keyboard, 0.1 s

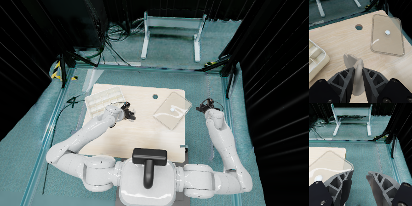R 357 1049 488, 5 70 71, 100 0 -8, 29. L -141 1048 429, 31 85 42, 86 -7 -50, 11. Camera 1273, 1 90 43, 100 -1 0

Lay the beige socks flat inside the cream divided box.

L> a2 r5 w12 q2 x11
